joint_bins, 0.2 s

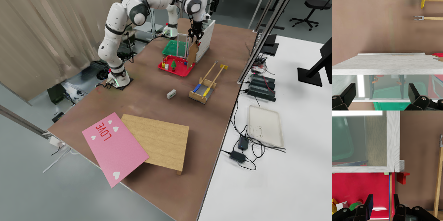R joints 26 33 29 -77 -15 107 -34, 483 -2 270, -1 1 -100, 100 -2 -1, 38. L joints 1 2 -27 -99 1 100 -23, 520 291 402, 0 1 -100, -4 -100 -1, 87. Camera 846 -1158 864, -30 51 -81, 87 48 -2

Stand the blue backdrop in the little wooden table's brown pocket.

128 127 128 127 129 129 127 110 128 128 128 128 128 128 128 255
